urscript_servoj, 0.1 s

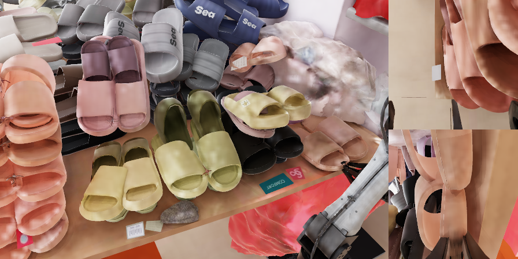R joints -81 124 53 -19 -79 0, 214 -585 23, 97 16 -19, -19 -4 -98, 12. L joints 13 78 98 -84 7 10, 277 357 302, 45 -1 -89, 2 -100 3, 98. Camera -255 59 729, 71 -27 -65, -35 -94 0
servoj([-1.4070, 2.1634, 0.9333, -0.3380, -1.3799, -0.0044]) # right
rq_move(223) # right
servoj([0.2345, 1.3621, 1.7124, -1.4705, 0.1158, 0.1782]) # left
rq_move(0) # left

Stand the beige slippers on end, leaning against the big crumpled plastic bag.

servoj([-1.3971, 2.1610, 0.9136, -0.3288, -1.3575, 0.0037]) # right
rq_move(255) # right
